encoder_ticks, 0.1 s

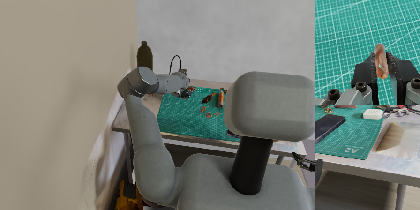R joints -101 63 73 132 42 -31 -27, 415 -332 124, 92 27 -30, 27 -96 -4, 100. L joints -46 -67 108 -61 -137 21 -13, 801 199 59, 64 -9 -77, -15 -99 -1, 10. Camera -388 139 908, 78 14 -61, 19 -98 0
895,2765,2875,3550,2522,1690,1745,100,1527,1283,3278,1354,484,2291,1904,10

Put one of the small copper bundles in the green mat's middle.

895,2765,2875,3550,2522,1690,1745,100,1531,1259,3271,1356,490,2291,1914,0
